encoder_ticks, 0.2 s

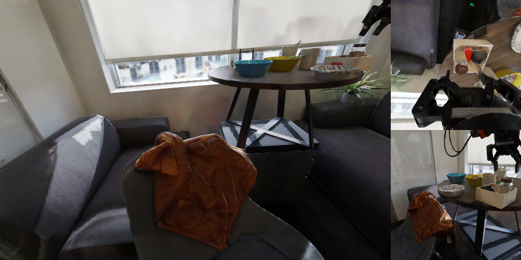R joints -20 25 -41 -80 30 111 -47, 494 -541 145, 29 -7 -96, 27 96 1, 74. Camera 178 519 151, 78 -41 -47, -50 -86 -6
1825,2329,1584,1139,2395,3314,1510,74

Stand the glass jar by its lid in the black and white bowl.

1830,2352,1590,1131,2406,3354,1516,62
